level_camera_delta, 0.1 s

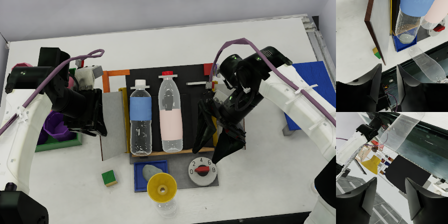R 75 652 216, -62 64 -47, 78 59 -23, 55. L -191 703 291, 38 91 14, 92 -36 -14, 30. Camera 888, -2 90 44, 100 2 0

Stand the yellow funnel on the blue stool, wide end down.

R467488477451514496501 L500500500500500500501
